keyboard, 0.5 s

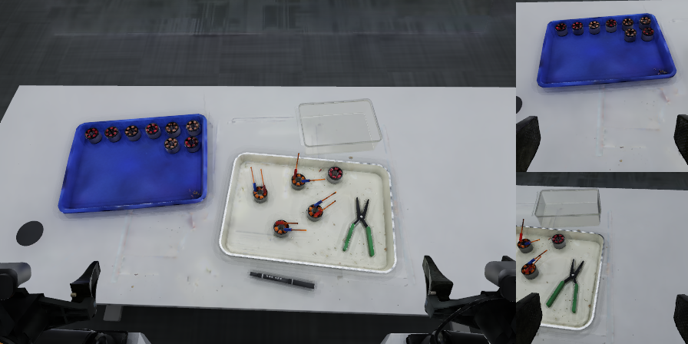R 276 477 112, 3 55 83, 100 -3 -2, 100. L -307 482 110, -5 60 80, 100 6 2, 100. Camera 718, -3 87 49, 100 3 0

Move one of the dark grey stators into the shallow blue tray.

L> d41 f24 w29 k3 e10 l5
